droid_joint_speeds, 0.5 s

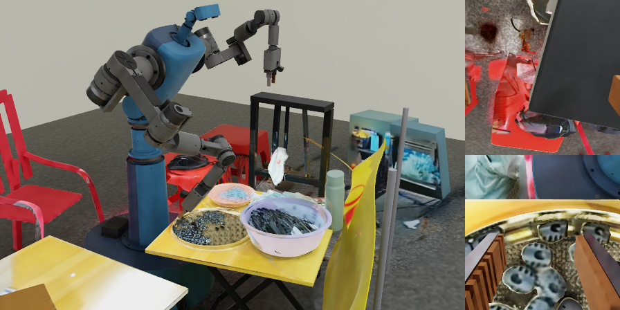R joints -8 74 -72 -95 -87 56, 155 -224 55, -60 -1 -80, -2 100 -1, 33. L joints -64 8 -114 -108 115 -37, 276 490 410, -2 -1 -100, 1 -100 1, 68. Camera 905 -1736 895, -32 88 -34, 94 35 0

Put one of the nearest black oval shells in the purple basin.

[-0.10, 0.22, 0.28, -0.01, -0.09, -0.18, 0.52, 0.00, 0.00, 0.00, 0.00, 0.00, 0.00, 0.00]
